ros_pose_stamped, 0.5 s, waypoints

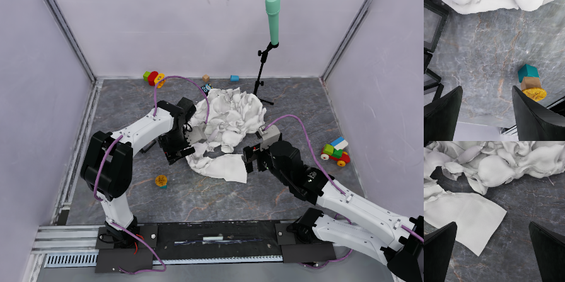R 243 -130 165, 81 37 -45, 43 -91 1, 85. L 274 174 86, 1 0 -100, -92 -39 -1, 58. Camera -144 43 902, 51 -3 -86, -3 -100 2
right_pose: {position: {x: 0.2431, y: -0.1296, z: 0.1652}, orientation: {x: -0.829, y: -0.189, z: -0.514, w: 0.109}}
right_gripper: {position: 0.0855}
left_pose: {position: {x: 0.2740, y: 0.1736, z: 0.0860}, orientation: {x: -0.833, y: 0.553, z: -0.001, w: 0.003}}
left_gripper: {position: 0.0582}

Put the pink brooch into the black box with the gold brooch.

right_pose: {position: {x: 0.2433, y: -0.1294, z: 0.1652}, orientation: {x: -0.830, y: -0.192, z: -0.512, w: 0.112}}
right_gripper: {position: 0.0858}
left_pose: {position: {x: 0.3827, y: 0.1586, z: 0.0567}, orientation: {x: -0.640, y: 0.768, z: 0.007, w: 0.003}}
left_gripper: {position: 0.0581}
